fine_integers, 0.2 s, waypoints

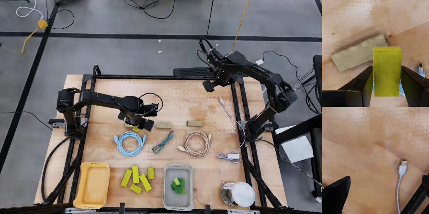R 227 -284 138, 1 0 -100, 44 -90 1, 80. L 36 137 57, -1 2 -100, -36 -93 -1, 27. Camera -298 11 1043, 41 0 -91, 2 -100 1
22690,-28410,13757,30526,7153,119,7960,3650,13696,5718,-30746,5667,229,2668

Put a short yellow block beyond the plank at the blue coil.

22705,-28397,13778,30538,7128,140,7960,6645,15814,5084,-31243,1589,257,1316
